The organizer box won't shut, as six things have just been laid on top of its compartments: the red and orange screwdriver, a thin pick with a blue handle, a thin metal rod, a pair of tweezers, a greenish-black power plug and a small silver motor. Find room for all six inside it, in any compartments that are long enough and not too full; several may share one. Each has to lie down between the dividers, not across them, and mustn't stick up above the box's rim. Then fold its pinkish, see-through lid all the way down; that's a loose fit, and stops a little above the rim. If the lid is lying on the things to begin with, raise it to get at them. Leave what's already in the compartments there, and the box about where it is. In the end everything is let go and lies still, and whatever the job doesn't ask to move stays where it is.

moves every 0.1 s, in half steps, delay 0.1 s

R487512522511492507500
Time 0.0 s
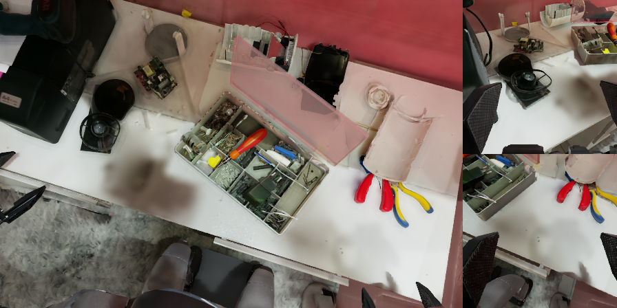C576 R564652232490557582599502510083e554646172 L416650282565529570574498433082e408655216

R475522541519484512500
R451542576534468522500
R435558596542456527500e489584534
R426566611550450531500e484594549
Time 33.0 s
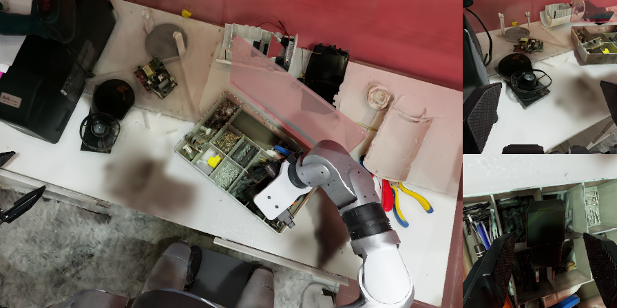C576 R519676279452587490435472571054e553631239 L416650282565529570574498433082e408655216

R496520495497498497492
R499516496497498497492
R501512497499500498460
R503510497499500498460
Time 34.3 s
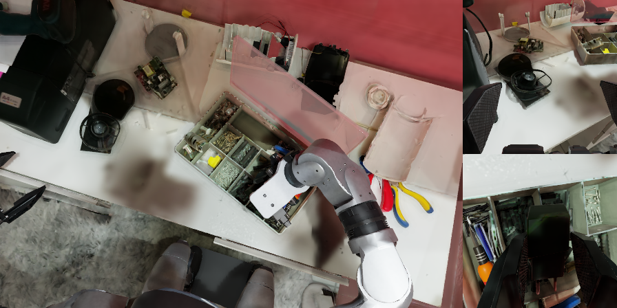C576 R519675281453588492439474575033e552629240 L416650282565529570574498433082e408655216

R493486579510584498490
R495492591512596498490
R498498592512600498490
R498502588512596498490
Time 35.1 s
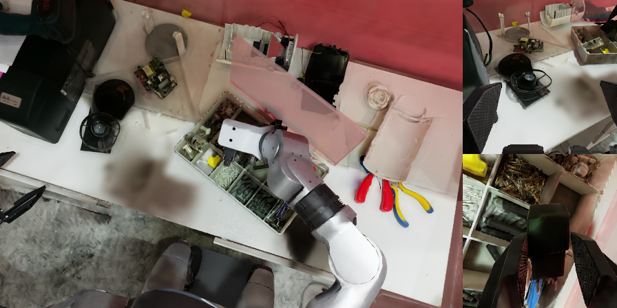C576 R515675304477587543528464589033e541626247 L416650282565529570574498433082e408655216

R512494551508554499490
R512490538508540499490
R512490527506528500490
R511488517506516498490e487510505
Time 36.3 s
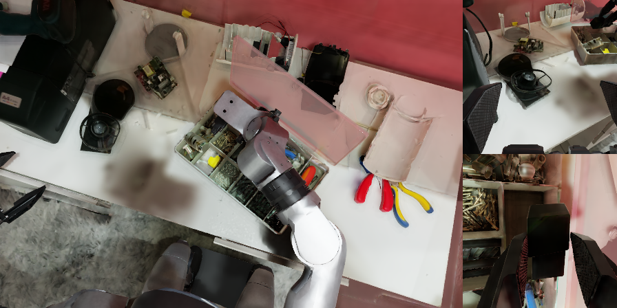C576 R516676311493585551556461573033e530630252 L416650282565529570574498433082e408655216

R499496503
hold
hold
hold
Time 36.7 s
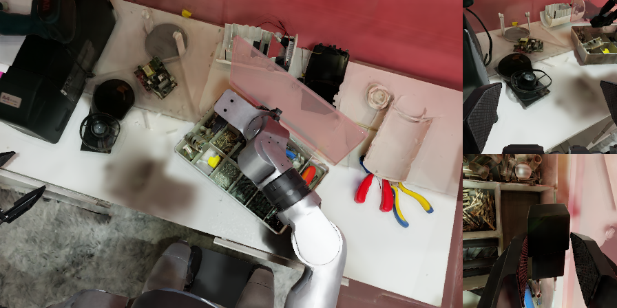C576 R516675312494585552556460573033e530630252 L416650282565529570574498433082e408655216

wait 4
R499514498498500501490
R499528498496502501490
R499538498
R502538499496502501490
R502528499 Le498482488
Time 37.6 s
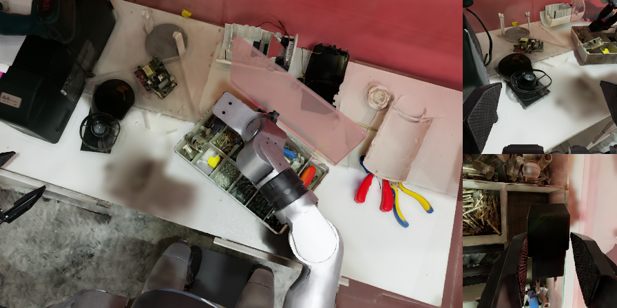C576 R515680311493586551556462573033e530632253 L416650282565529570574498433082e408655215

R502520499499500503490 Le497480486
R504514499498500501514
R504508499498500501505 L503496503
R504506499
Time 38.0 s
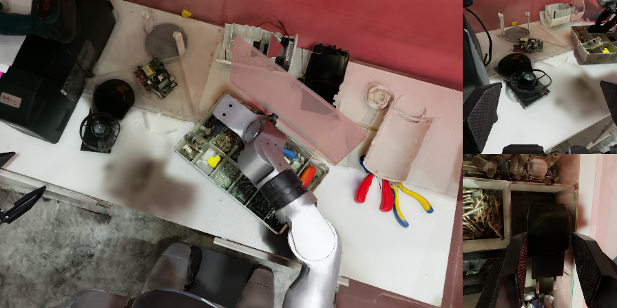C576 R515682312492586550557462573037e530634253 L416650282565529570574498433082e408653214

R500506496
R503506497
R503506497
R503506497
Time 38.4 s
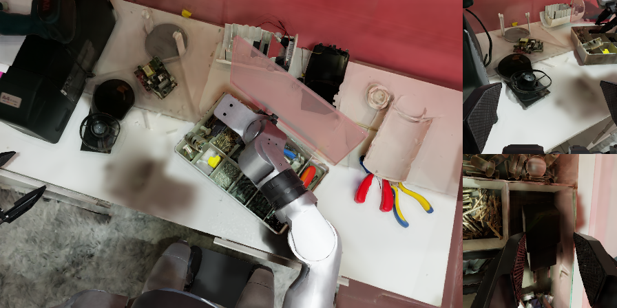C576 R515682312492586550556463574037e530634253 L416650282565529570574498433082e408653214

R505482485
R505460473
R513422459500488483494 L518512515503512497500
R519396453502476465494 L539522530504524494500
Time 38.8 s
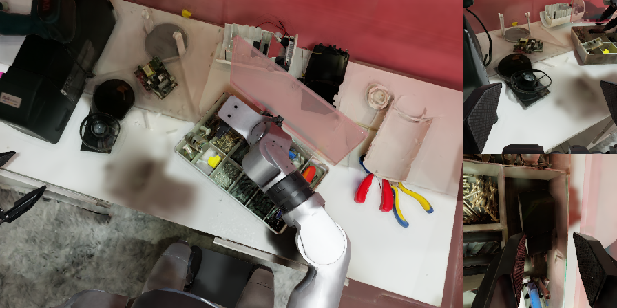C576 R518678309494586550556461573036e533630251 L416650283565529570574498432082e408653215

R539384449504462443487 L573542554509542490500e498514565
R556390449503456428490 L593560568511554490500e505518594
R564390453504452419485 L607560565512560487500
R564392455504452418490 L607560554508558488500
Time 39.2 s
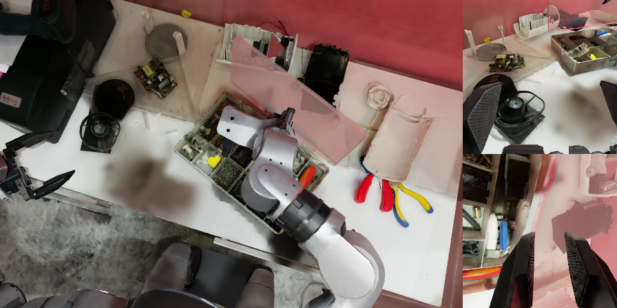C576 R525653302511583555522444580021e537613243 L429656293583519553553501415082e408655227

R566394459504454418489e524442427 L600554533508556523491
R567396462502454420493e532460424 L593552521514552556491
R560422489502462435491 L593544510523552579485
R551446511499472451500 L601532507529556583490e522446566
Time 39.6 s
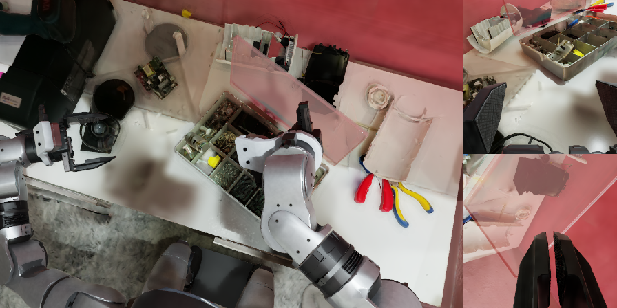C576 R536631296529570565471441576002e541602231 L447662300593529524521514403072e413656245

R555480552498486473500 L604528504529556583486e530444570
R567488582502496489500 L601532501527554584490
R564508592 L591532498522548577487
R556516584 L579528501522542571492
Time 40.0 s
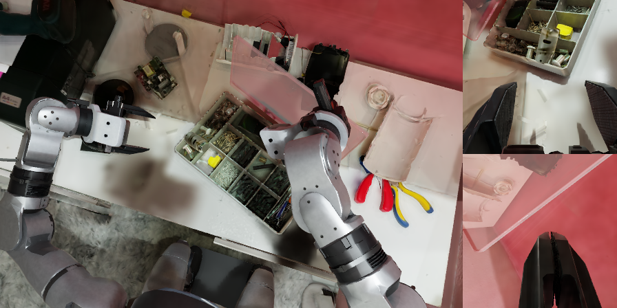C576 R544628305533566567455448573000e542604232 L467665301574567504475533409054e419648258

R541526559 L561524503518534560491
R530532540 L549516505519528551495
R517526523 L534510506514520538495
R511520517 L527506505510516526500
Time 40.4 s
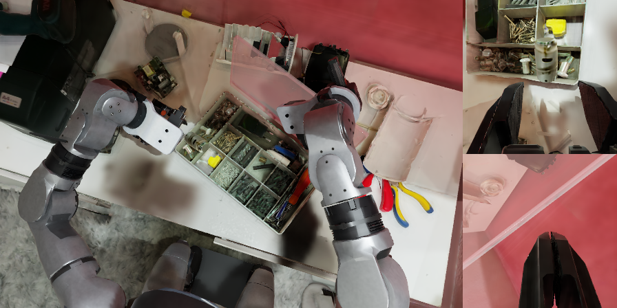C576 R550634315533566568455448573000e541610239 L478668301548588500446529421044e429643267

R508506510e505516509 L517500505506508515500
R507500506e504512505 L510494505505504507500
R503492503 L508490504
R503488503 L508484505506502500500
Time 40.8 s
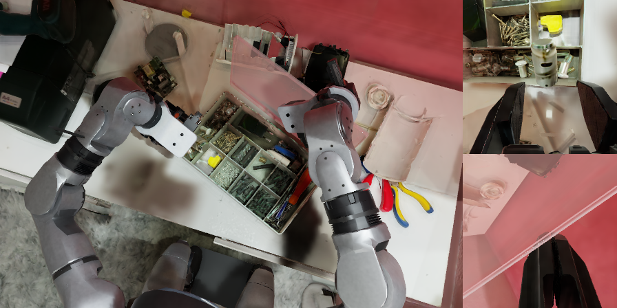C576 R551637317533566568454448573000e541612241 L479670301539592498440524424042e433641269

R503492501 L508484505506502498500
R503492501 L508484505506502498500
R501494502 L506488504
R501496502 L505492502
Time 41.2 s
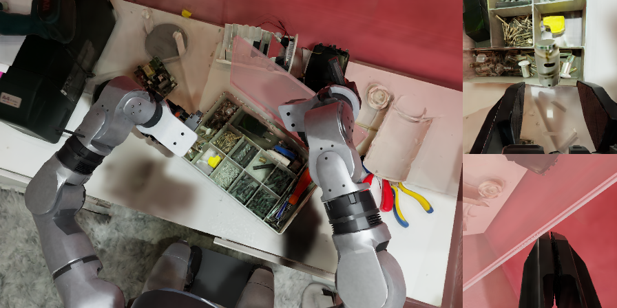C576 R551637317534565568455448572000e541612241 L480669301540592499440526425042e433640269

L504494500
L503498501
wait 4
L508522499499496503500
L518546498497490503500
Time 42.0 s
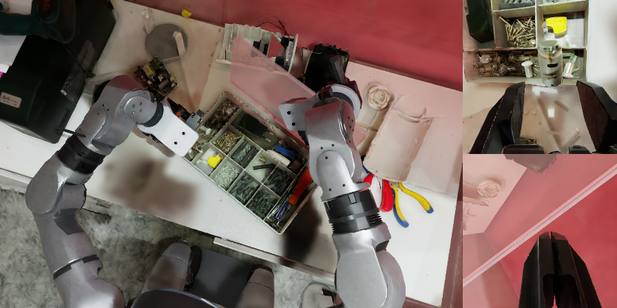C576 R552636317534565568455447572000e541612241 L481669302540592500440527425042e434640270

L520564497493488505500
L519566495491488505500
L514552497493490505500e508502504
L508538499495492504500e503494503
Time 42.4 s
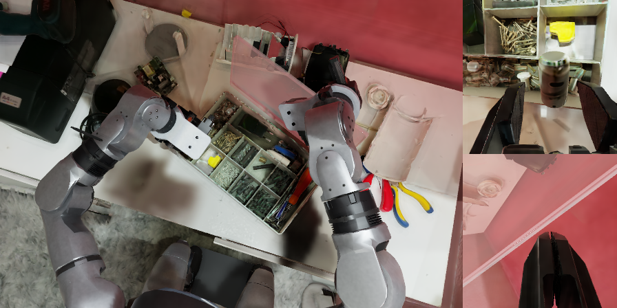C576 R552636317534565568455447572000e541612241 L485678301539592500444523421042e435643270

L500524496494494502495
L499514496496496501495
L499506498498498501460
L499506498498500501462
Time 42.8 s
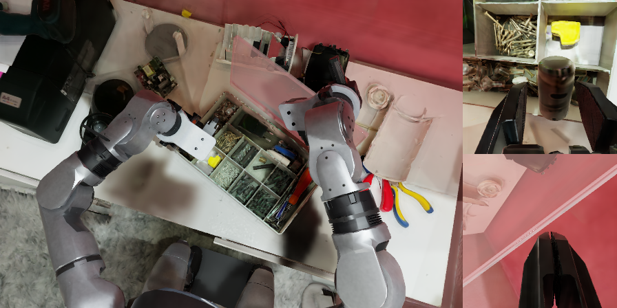C576 R551636317534565568455447572000e541612241 L486681301537593500446522419032e436643270

L499504498498500501474
L499504498498500501474
L499504498498500501474
L499478496
L499452496
L502446495503506501490
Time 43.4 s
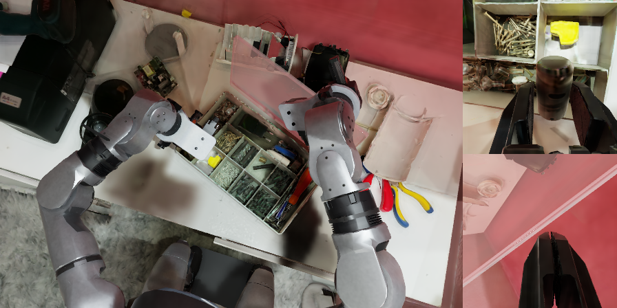C576 R551636317534565568455447572000e541612241 L486680301537593499445521419026e436642271

L504454494505512502490e502462499
L512472487517538506490e504466500
L518488479526560514490
L521504471534578517490
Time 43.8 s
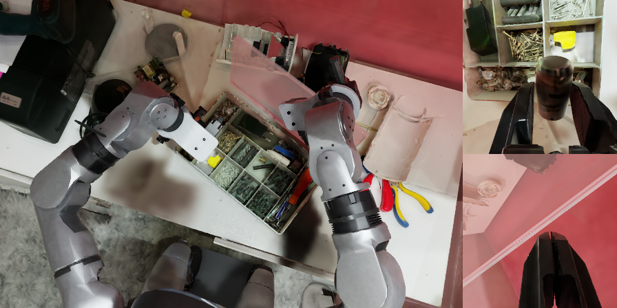C576 R551636317534565568455447572000e541612241 L487672300535594501434525429026e437636271

L528502471541588519490
L528502471544592520490
L529504470544592520490
L528508471544590520490
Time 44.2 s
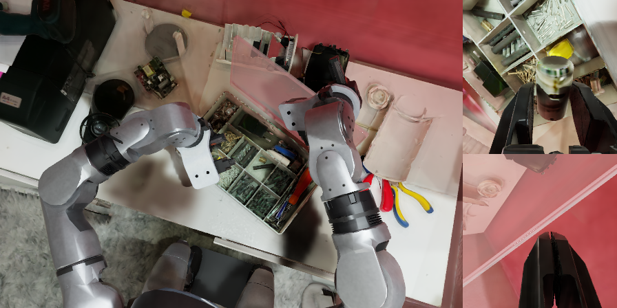C576 R551636317534565568455447572000e541612241 L492672294526596507406527479026e441634272

L528512473541588519490e527476503
L523514476539580518490e524476502
L518518479532570518490
L512520481525556514490
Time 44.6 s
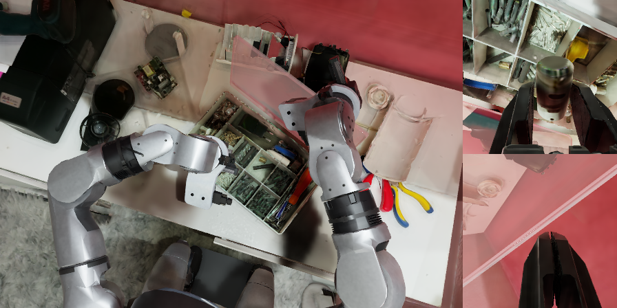C576 R551636317534565568455447572000e541612241 L497674289523596518408515535026e446631273

L512512487523546511490
L508506493517532506490
L506504493513524506490
L503500497506512504490
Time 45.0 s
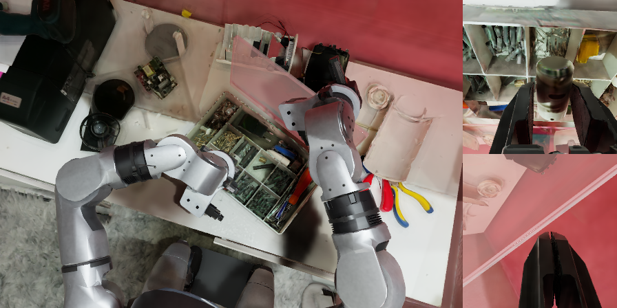C576 R551636317534565568455447572000e541612241 L499676287522595524420504560026e448631273

L502500499
hold
hold
hold
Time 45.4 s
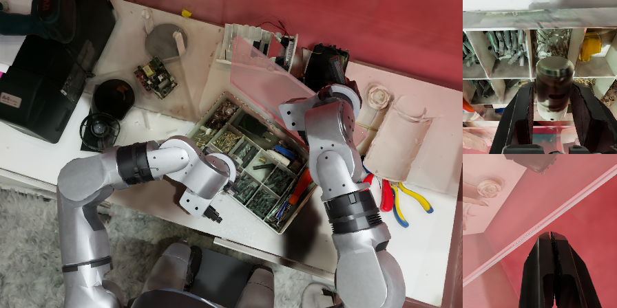C576 R551636317534565568455447572000e541612241 L499676286522594525423502563026e448631273

L496510500
L492520495
L488526492
L486528492
L492524495
L496520500498498501490
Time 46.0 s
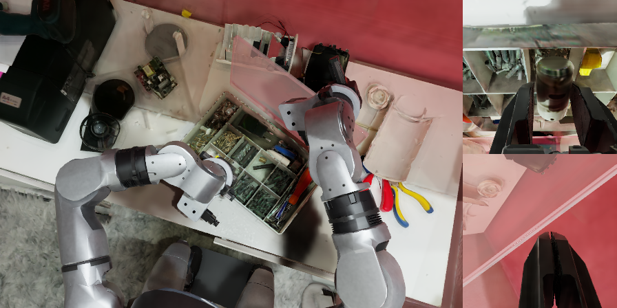C576 R551636317534565568455447572000e541612241 L498680285522594524423502563026e447633273

L499516503495498504490
L499516503490498508490
L498514501488498509490
L498508501489498506490
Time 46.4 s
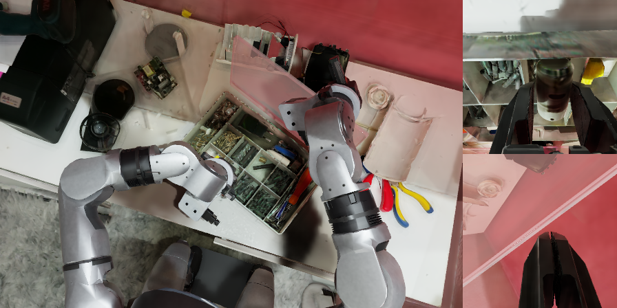C576 R551636317534565568455447572000e541612241 L498683285519596522422501563026e448635274

L500504500494500502514
L500502500496500501505
hold
hold
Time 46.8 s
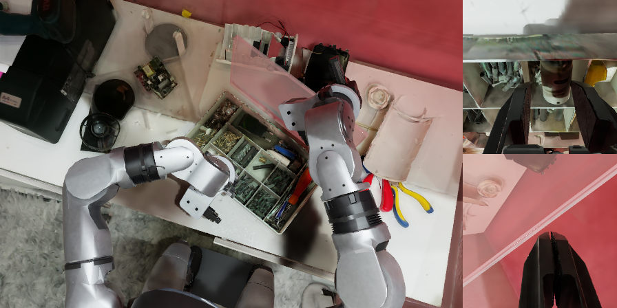C576 R551636317534565568455447572000e541612241 L498684285518597519422502563031e450634274

hold
hold
L495476493
L491450488
L475440496498492494504
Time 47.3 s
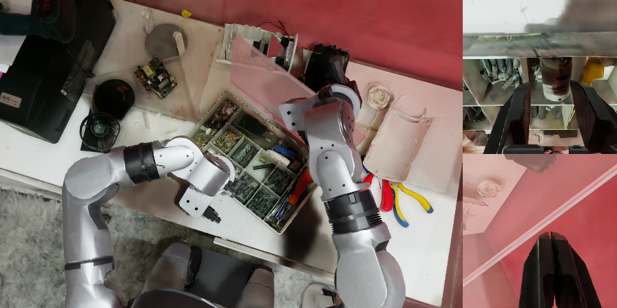C576 R551636317534565568455447572000e541612241 L497681285517597519422502562031e449633274

L463446505495484491500e456460484
L435458537493464481516e430474477
L411470559491450476515
L393478574490438472522
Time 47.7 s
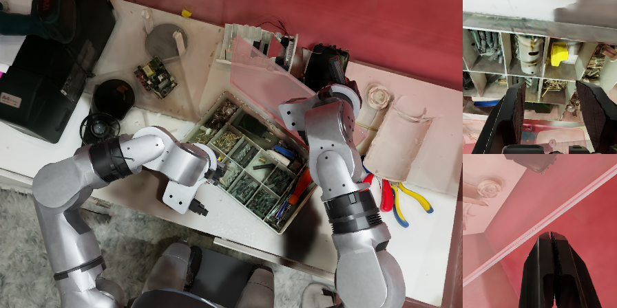C576 R551636317534565568455447572000e541612241 L488671290521596521413508549044e441627270

L396474577491438469515
L407474573491444471518
L414476568492448473511
L429482556494458477512
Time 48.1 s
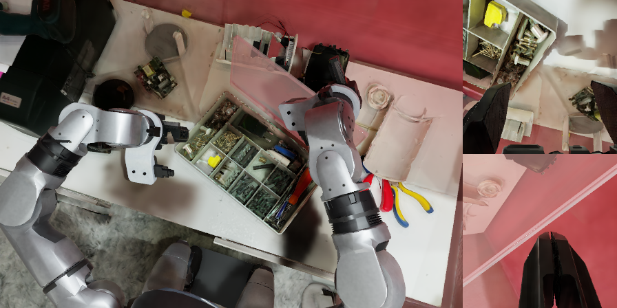C576 R551636317534565568455447572000e541612241 L470667303527593525404524514069e429627265

L436484547495462481508
L455488534497472486507
L466492523498480488500e500512504
L481498511498488494500e500512504
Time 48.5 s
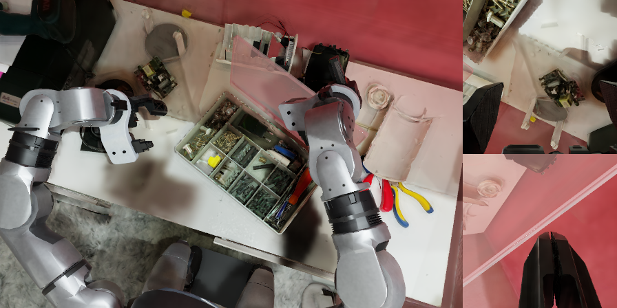C576 R551636317534565568455447572000e541612241 L459665311530591529406533493080e428628264

L494496507499496496500
L503494503
hold
hold
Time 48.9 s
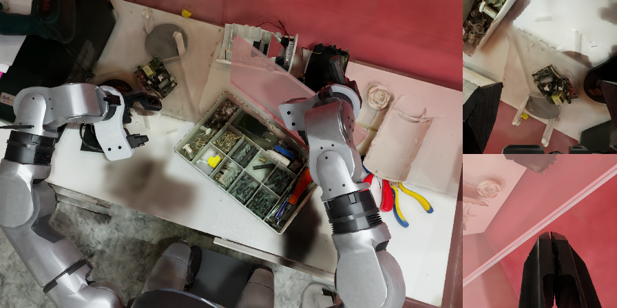C576 R551636317534565568455447572000e541612241 L458665312530591530407534489081e428629265

hold
hold
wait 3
R499508496
R495518493
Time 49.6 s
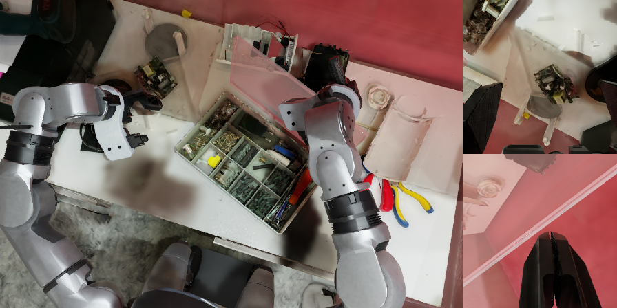C576 R551636317534565568455447572000e541612241 L458664312531590530407535490081e428629265

R488520485497498499500
R486516480494496496500
R481510471492492495500
R477508466489490493500
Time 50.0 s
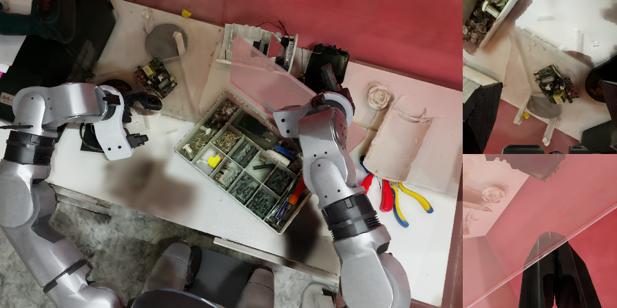C576 R549638315533565568453448572000e543611239 L458664312531590530407535490081e428629265

R464512454483486489500
R453516443480482486500
R442528430475476486500
R437538421473472484500
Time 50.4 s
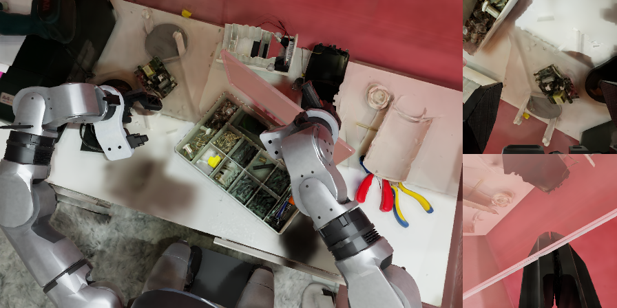C576 R541639307530569566444457571000e544608235 L458664312531590530407535490081e428629265

R433554418472468483500e514500486
R433564418473468484500e511506496
R436572425475466484500
R440576430475464484500
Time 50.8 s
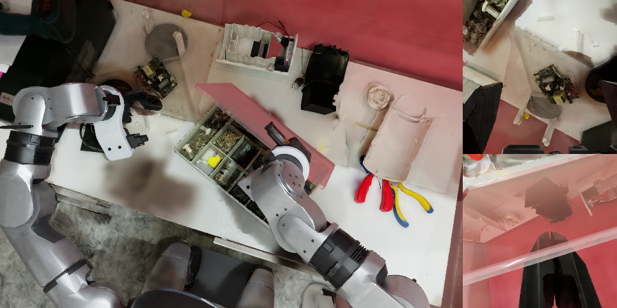C576 R530647294525577559427475564000e545607233 L458664312531590530407535490081e428629265

R450586440473462484500
R455590446474462486500
R467584457476466487500
R477576466479468489500
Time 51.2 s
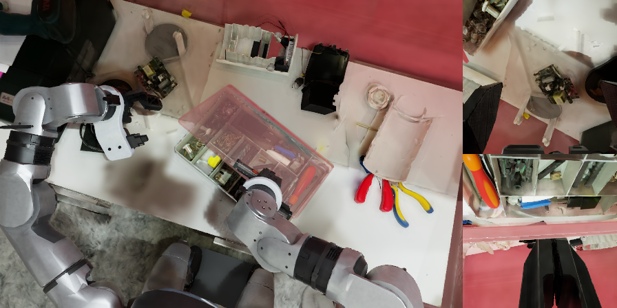C576 R520661285520583552413491548000e544608236 L458664312531590530407535490081e428629265

R487562475484474491500e502530523
R490556480486478492500e504530522
R493542486490484495500
R492528490494486496500
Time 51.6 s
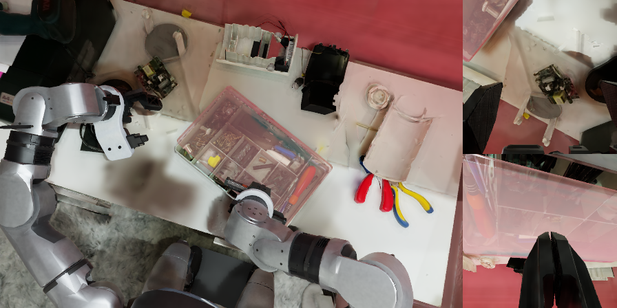C576 R517671281516587547407499536000e543612240 L458664312531590530407535490081e428629265

R498520490494492496500
R501514491495496498500
R502510493
R502508493
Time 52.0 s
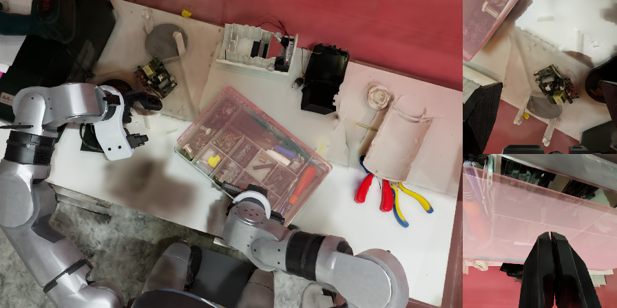C576 R516673281516587546405501531000e543613241 L458664312531590530407535490081e428629265

R502508495
R502508495
R502506495
R501504497
